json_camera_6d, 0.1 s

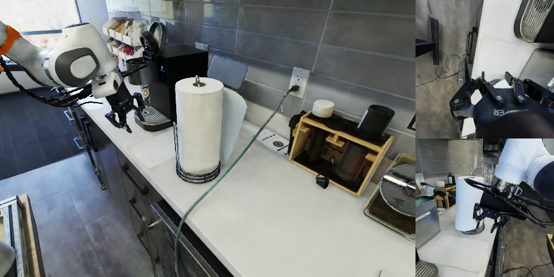R -259 -48 805, 23 72 66, 58 -65 50, 60. Camera 547, 2 -84 -54
{"arm": {"position": [-0.259, -0.048, 0.805], "rotation": [-0.783, -0.263, 0.563, 0.576, -0.648, 0.499], "gripper": 0.060}}

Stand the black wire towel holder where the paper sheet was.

{"arm": {"position": [-0.239, -0.088, 0.754], "rotation": [-0.893, -0.022, 0.449, 0.326, -0.720, 0.613], "gripper": 0.077}}
